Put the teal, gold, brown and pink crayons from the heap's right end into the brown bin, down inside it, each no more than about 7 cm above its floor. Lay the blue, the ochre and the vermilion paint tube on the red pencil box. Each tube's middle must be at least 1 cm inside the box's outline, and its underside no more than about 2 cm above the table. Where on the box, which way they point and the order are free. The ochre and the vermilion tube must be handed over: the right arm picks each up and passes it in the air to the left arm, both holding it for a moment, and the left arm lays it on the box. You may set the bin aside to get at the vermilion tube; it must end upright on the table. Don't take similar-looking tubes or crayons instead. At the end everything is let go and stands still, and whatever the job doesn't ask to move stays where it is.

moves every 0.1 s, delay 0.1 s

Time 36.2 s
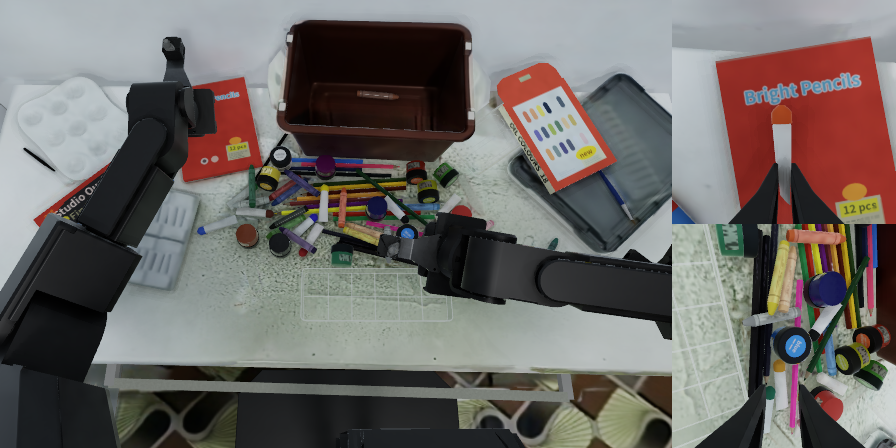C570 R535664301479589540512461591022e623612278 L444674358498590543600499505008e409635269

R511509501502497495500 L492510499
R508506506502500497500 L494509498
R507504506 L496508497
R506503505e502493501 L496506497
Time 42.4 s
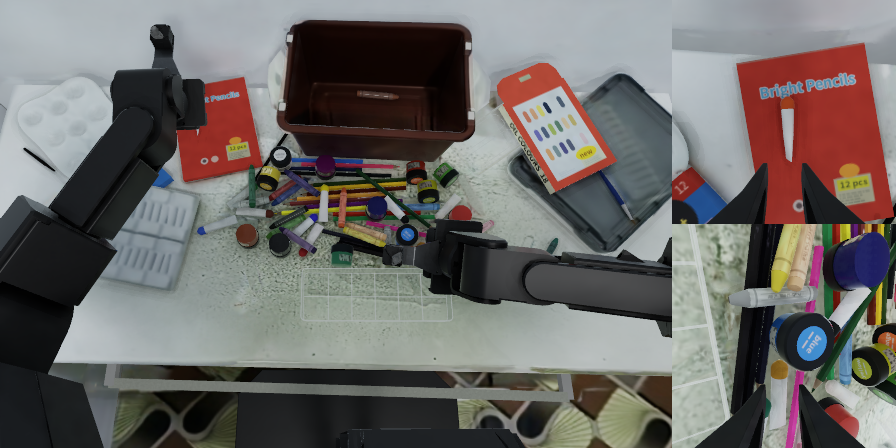C570 R538676305482589542507459591022e622611279 L441665356497591542600500506022e404626271

R500508503
R501505502
R501505502
R500505502
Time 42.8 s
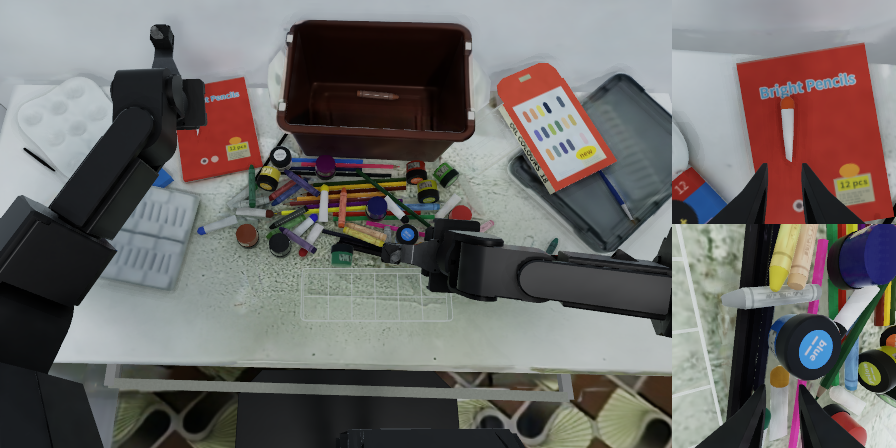C570 R538678305482589541507459591022e622612279 L441665356497591542600500506022e404626271

R500505502
R501506501
R501504500499500499495
R501503499499500499495
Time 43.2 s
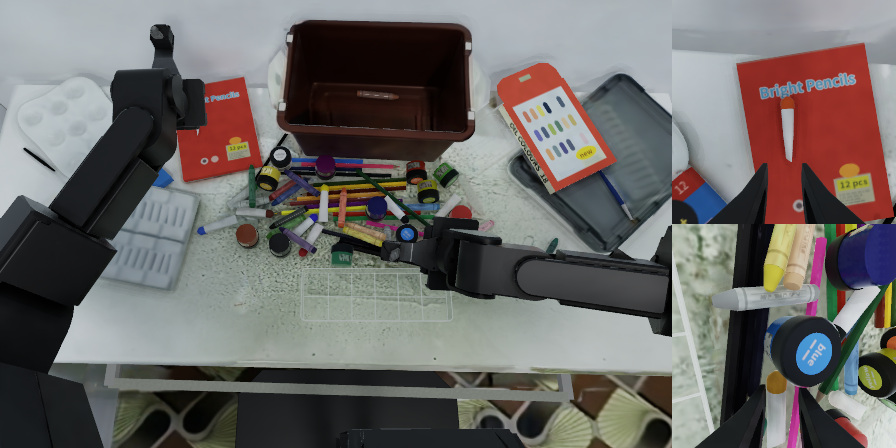C570 R538679306481589542507459591021e621613279 L441665356497591542600500506022e404626271

R501501499500500500495
hold
hold
hold
